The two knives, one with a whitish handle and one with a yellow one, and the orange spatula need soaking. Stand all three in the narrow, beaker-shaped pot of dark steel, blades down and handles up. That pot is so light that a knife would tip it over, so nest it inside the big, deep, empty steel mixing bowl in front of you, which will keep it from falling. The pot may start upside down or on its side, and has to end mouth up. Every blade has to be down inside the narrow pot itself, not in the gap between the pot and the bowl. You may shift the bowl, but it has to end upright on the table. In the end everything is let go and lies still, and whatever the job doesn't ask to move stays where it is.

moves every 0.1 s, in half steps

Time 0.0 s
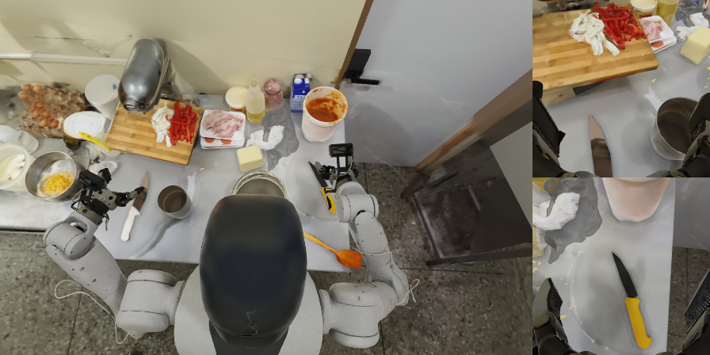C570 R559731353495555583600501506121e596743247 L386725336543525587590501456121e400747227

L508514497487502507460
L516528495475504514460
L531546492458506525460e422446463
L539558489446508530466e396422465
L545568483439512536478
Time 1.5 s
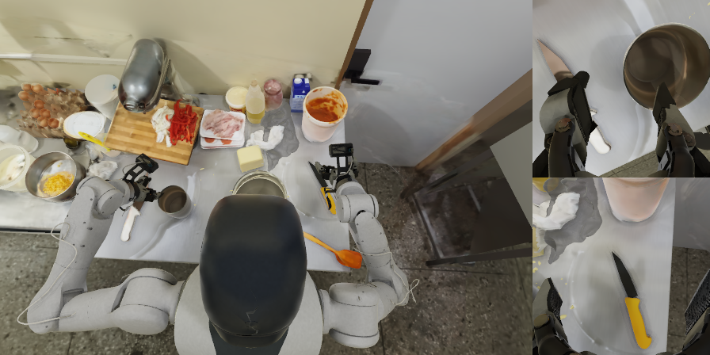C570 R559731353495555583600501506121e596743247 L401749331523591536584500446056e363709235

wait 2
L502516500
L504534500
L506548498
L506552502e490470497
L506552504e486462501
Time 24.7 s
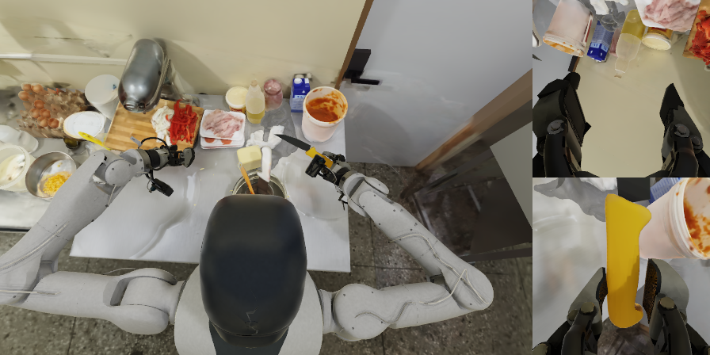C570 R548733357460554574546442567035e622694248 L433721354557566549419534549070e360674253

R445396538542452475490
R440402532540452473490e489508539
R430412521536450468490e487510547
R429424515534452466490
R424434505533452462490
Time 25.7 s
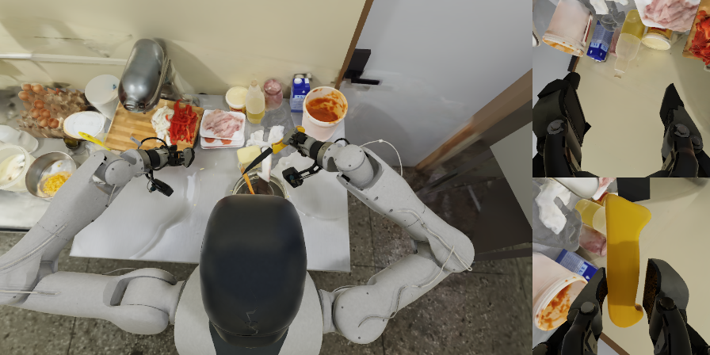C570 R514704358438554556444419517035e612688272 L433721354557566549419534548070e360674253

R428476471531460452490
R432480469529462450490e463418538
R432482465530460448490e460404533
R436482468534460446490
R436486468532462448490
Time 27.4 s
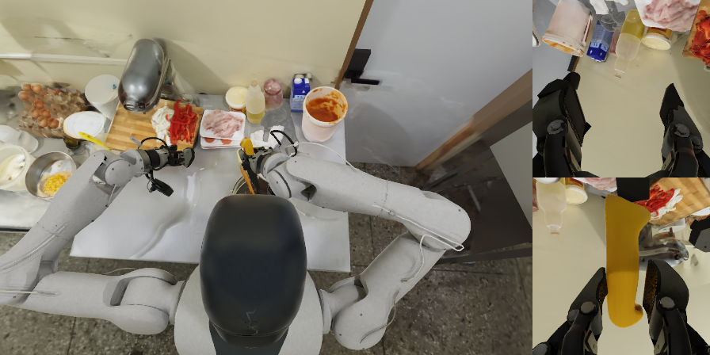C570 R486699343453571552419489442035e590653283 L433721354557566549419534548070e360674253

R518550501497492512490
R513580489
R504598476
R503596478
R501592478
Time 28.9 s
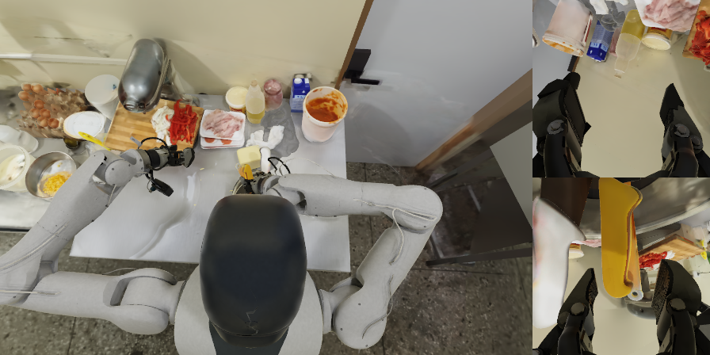C570 R485740337454578542420484442058e588667292 L433721354557566549419534548070e360674253

R500502500498500500506
hold
hold
hold
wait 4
R511478491
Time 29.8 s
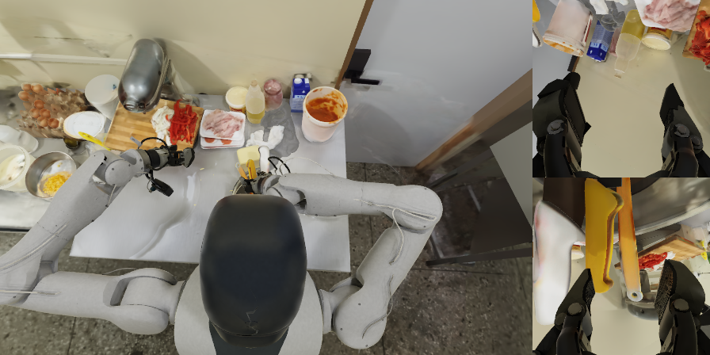C570 R485740337454579541420484442061e589667291 L433721354557566549419534548070e360674253

R519454481
R548424477500502502500
R572408473496504502500
R607428489486510501500
R630456505480514503500
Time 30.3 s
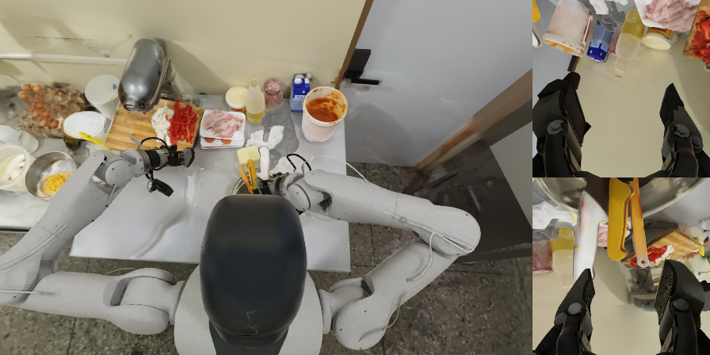C570 R502726330455583534419479445061e602662277 L433721354557566549419534548070e360674253

R645480518474518502500
R647486522474520502500
R627490521478518503500
R607492515482514503500
R575494511488510501500
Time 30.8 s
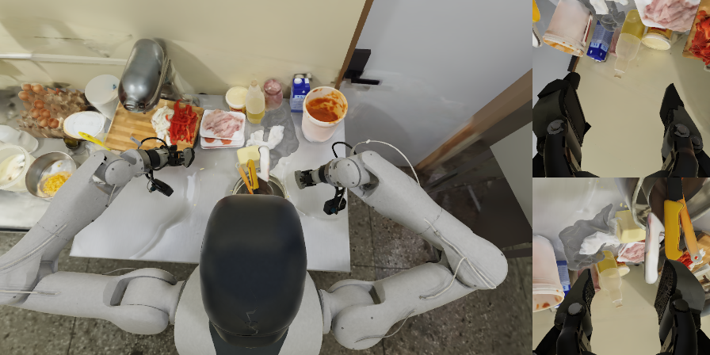C570 R532723332458588520414468461061e614667262 L433721354557566549419534548070e360674253

R553494512492508501500
R526496506496504500500
R512498505
hold
hold
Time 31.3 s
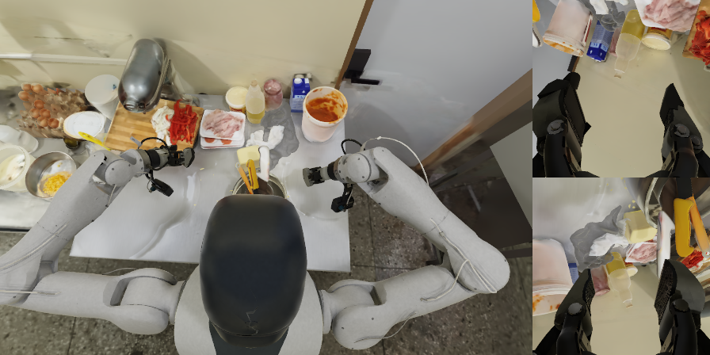C570 R537723333458589518413467464061e615667260 L433721354557566549419534548070e360674253

hold
hold
hold
hold
hold
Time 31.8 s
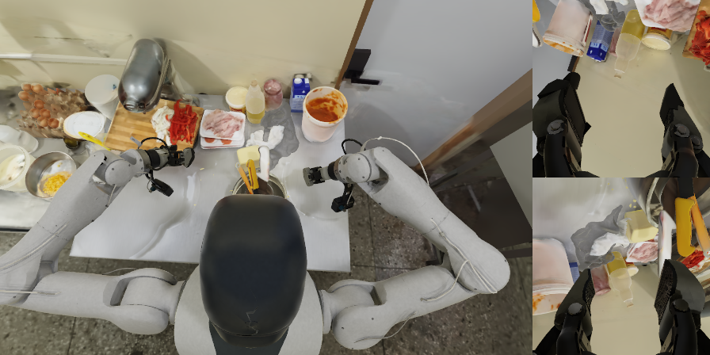C570 R537723333458589519413467464061e615668260 L433721354557566549419534548070e360674253

hold
hold
hold
hold
hold
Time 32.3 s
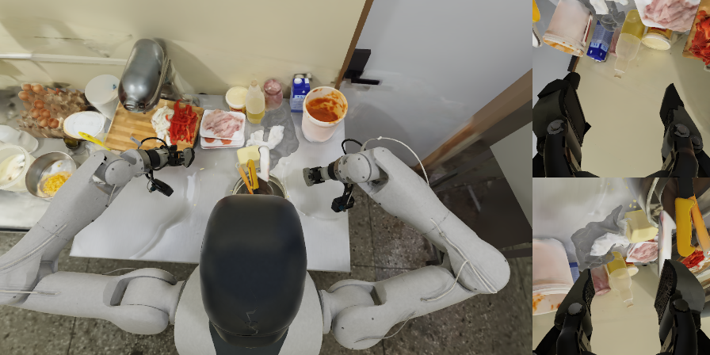C570 R537723333458589519413467464061e615668260 L433721354557566549419534548070e360674253

done
